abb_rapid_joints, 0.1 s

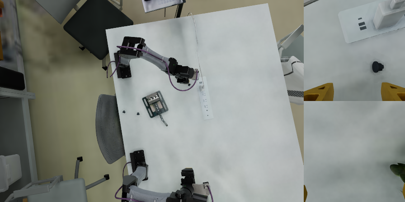R joints -13 78 97 -84 -6 -11, 275 -396 299, 43 1 -90, -1 -100 -2, 93. L joints -26 101 64 -17 -7 -7, 404 173 84, 57 -14 -81, -28 -96 -3, 43. Camera 127 -18 1262, 1 7 -100, 99 -17 0
T_ROB_R: MoveAbsJ [-13.5,78.2,97.2,-84.1,-6.4,-11.0], vmax, fine, tool0;
T_ROB_R: g_MoveTo 93.0;
T_ROB_L: MoveAbsJ [-26.5,101.2,63.7,-16.9,-7.3,-7.4], vmax, fine, tool0;
T_ROB_L: g_MoveTo 42.8;

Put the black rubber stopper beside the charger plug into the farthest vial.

T_ROB_L: MoveAbsJ [-30.8,105.1,58.4,-1.0,-10.9,-11.8], vmax, fine, tool0;
T_ROB_L: g_MoveTo 41.8;
